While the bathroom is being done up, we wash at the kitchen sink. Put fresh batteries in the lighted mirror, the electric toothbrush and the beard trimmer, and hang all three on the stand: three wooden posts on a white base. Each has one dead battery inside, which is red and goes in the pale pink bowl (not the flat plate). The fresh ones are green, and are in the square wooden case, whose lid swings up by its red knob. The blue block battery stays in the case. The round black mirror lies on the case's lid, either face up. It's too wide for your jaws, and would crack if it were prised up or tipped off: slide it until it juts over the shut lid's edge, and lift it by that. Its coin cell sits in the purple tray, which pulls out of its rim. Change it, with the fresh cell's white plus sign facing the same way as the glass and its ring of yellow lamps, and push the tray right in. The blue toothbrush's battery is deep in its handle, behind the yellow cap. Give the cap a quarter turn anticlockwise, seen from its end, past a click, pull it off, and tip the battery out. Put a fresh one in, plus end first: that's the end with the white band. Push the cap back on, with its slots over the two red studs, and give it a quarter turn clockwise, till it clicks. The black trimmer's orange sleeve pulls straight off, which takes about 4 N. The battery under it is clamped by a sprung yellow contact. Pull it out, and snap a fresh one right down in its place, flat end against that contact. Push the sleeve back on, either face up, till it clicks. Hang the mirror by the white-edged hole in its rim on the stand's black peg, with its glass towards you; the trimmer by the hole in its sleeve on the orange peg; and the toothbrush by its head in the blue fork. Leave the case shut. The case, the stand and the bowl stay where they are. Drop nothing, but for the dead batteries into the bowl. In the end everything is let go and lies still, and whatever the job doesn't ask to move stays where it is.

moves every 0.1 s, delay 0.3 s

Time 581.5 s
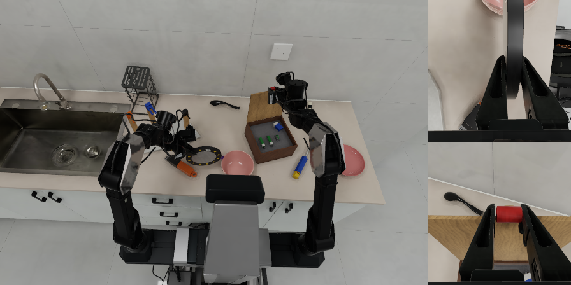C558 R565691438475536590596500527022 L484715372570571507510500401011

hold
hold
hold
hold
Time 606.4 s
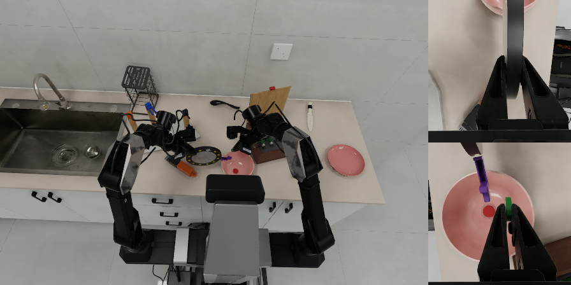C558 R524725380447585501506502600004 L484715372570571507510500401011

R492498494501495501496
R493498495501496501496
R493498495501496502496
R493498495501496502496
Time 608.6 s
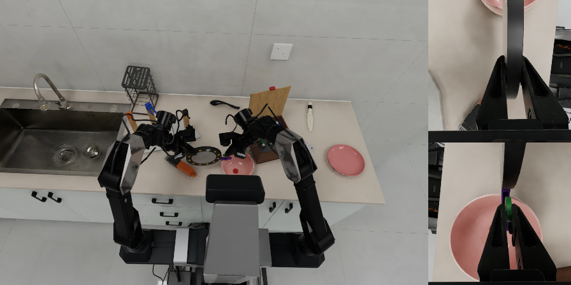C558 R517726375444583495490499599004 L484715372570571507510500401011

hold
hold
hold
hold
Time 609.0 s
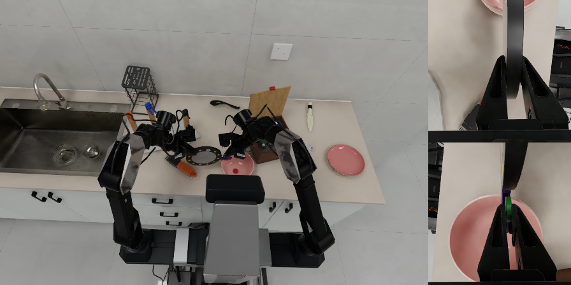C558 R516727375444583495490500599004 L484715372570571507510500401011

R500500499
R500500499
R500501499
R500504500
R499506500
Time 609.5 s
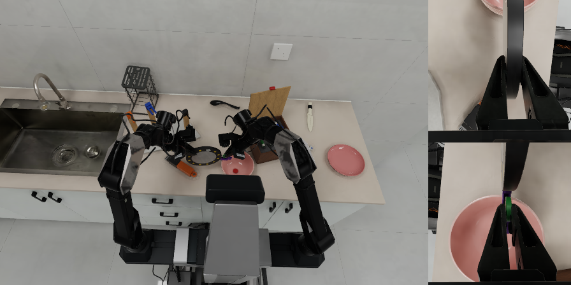C558 R516727375445583494490500599004 L484715372570571507510500401011

R499504500
R499504499
R499506499
R499505499
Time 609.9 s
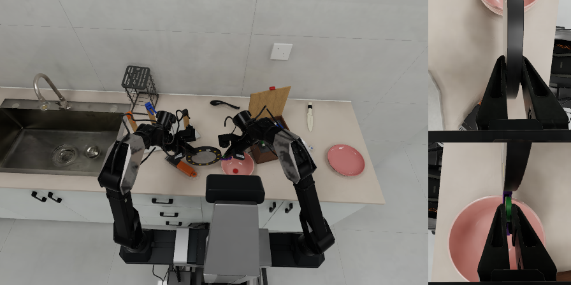C558 R516729375444583495490500599004 L484715372570571507510500401011

R499504500
R499502500
hold
hold
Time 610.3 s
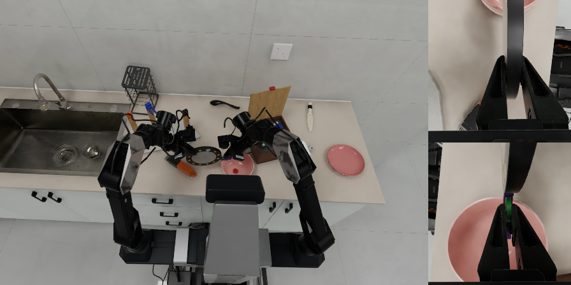C558 R516730375444583495490500599004 L484715372570571507510500401011

hold
R500501500500500500516
R500501500500500500516
R500501500500500500512
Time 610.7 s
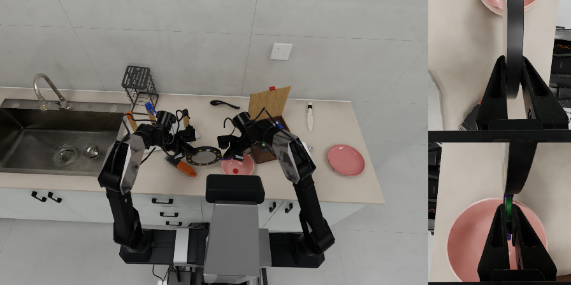C558 R515730375444583495490500599004 L484715372570571507510500401011

R500500500
hold
hold
hold
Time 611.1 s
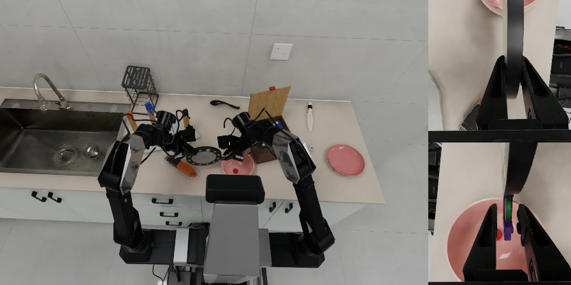C558 R515730375444583495490500599019 L484715372570571507510500401011

R503501501
R506502502
R511505503
R514509503
R514508503
R510505502
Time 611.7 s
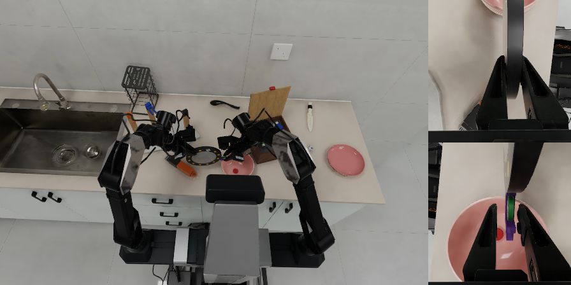C558 R516732374445583494489500599019 L484715372570571507510500401011

R505500502501501501481
R502498501501501501481
R501497501501500501492
R501498501500500500494
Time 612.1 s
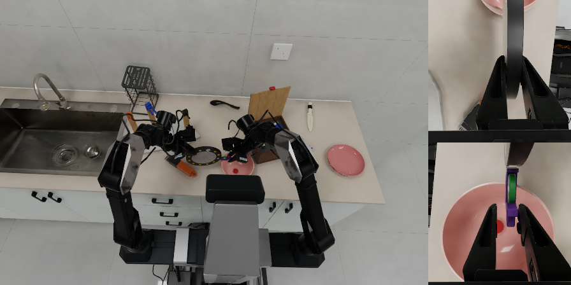C558 R520735375445583494490500599007 L484715372570571507510500401011

R501498501500500500494
R501498500500500500494
hold
hold
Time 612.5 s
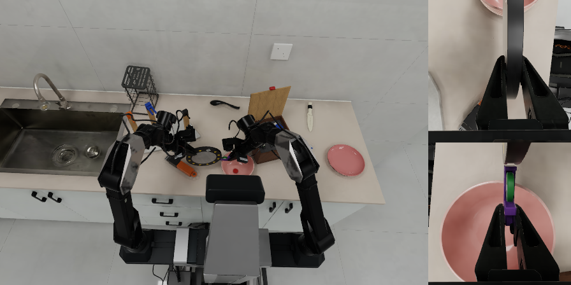C558 R520735375445583495490500599007 L484715372570571507510500401011

R499499499
R496500499
R493498498
R490497499
R486496499
R485496499
R484496498
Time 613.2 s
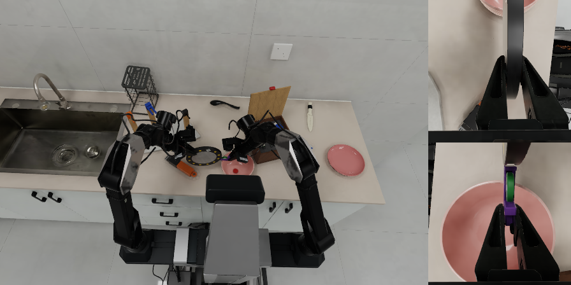C558 R520735375445583495490500600007 L484715372570571507510500401011

R485496498
R485496499
R486497499
R489498499
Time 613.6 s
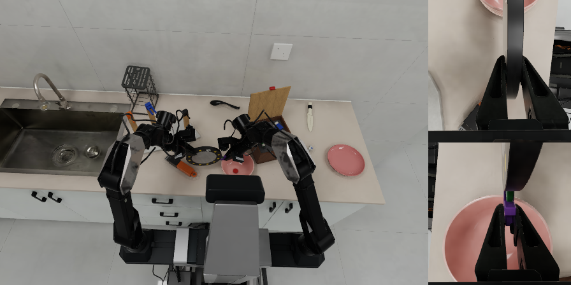C558 R515733375445583495490500600007 L484715372570571507510500401011

R492498499
R495499500500500500518
R496499499500500500518
R496500499501499500513
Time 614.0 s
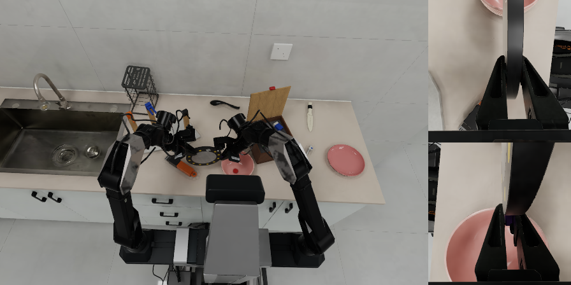C558 R512732374445583495490500600007 L484715372570571507510500401011

R497501499
R498501499
hold
hold
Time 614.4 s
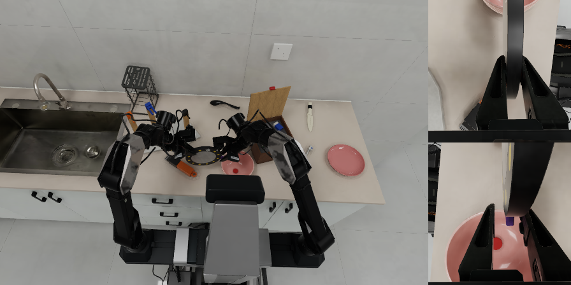C558 R511732374445583495490500600023 L484715372569572508511500401011

R503496501
R508492502500500501500
R515486503
R520482504
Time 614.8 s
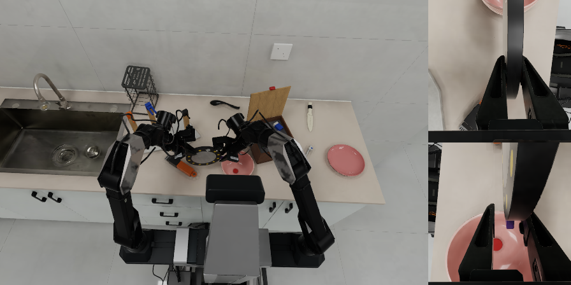C558 R511731374445583494490500599023 L484715372570571507511500401011

R518483504
R513487504
R506493502
R503497501
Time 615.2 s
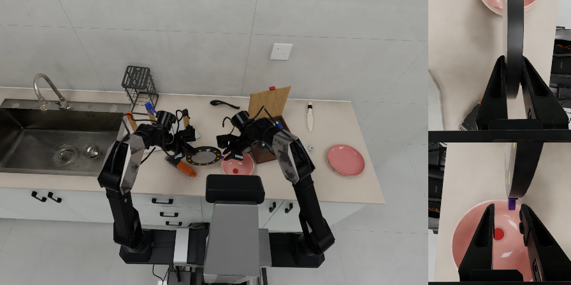C558 R516727374445583494490500599023 L484715372570571507511500401011

hold
hold
hold
hold
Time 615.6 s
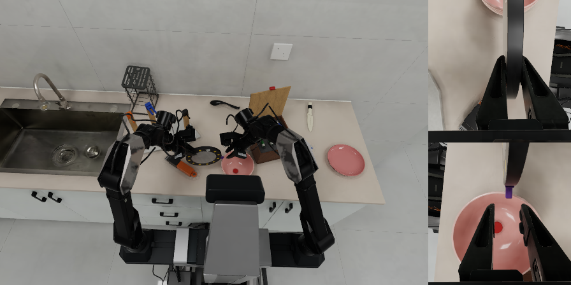C558 R518725375444583494490500599023 L484715372570571507511500401011

R504500502500503499500 L495498500
R507502502500506498500 L489496500
R514503504500511496500 L483498508500496499490
R520504506500515495500 L481501516501492498490
R524503506500517495500 L485508526502488497490
R525503505500518495500 L490515532502485496490
R516502502500511497500 L494513522501491498490
